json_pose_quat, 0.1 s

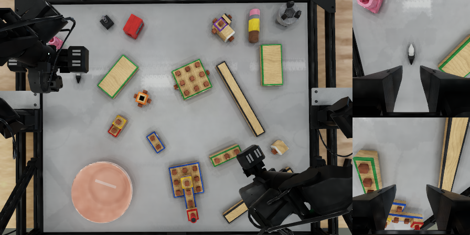R -176 -210 81, -17 20 -96, -87 -48 6, 44. L 148 305 98, 1 0 -100, -3 -100 0, 23. Camera -5 -6 716, 1 1 -100, -1 -100 -1
{"right": {"position": [-0.176, -0.210, 0.081], "rotation": [0.043, -0.851, 0.507, 0.127], "gripper": 0.044}, "left": {"position": [0.148, 0.305, 0.098], "rotation": [0.001, 1.000, -0.015, 0.006], "gripper": 0.023}}

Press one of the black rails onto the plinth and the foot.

{"right": {"position": [-0.219, -0.234, 0.053], "rotation": [0.009, -0.876, 0.479, 0.053], "gripper": 0.046}, "left": {"gripper": 0.024}}
